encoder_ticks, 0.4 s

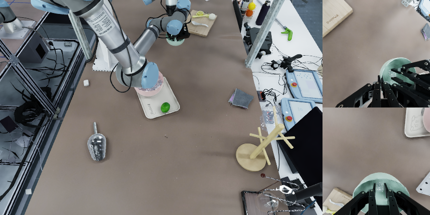R joints 34 -41 86 -81 124 142, 447 31 162, -10 28 -95, -94 -33 0, 30. L joints -34 -123 -108 -98 -113 -91, 426 97 185, 10 -26 -96, 32 -91 27, 5. Camera 421 -1126 1005, -4 57 -82, 100 6 0
2439,1587,3029,1124,3462,3663,30,1661,653,820,935,760,1011,5

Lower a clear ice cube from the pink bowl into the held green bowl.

2460,1585,3074,1073,3479,3648,30,1661,653,820,935,760,1011,0
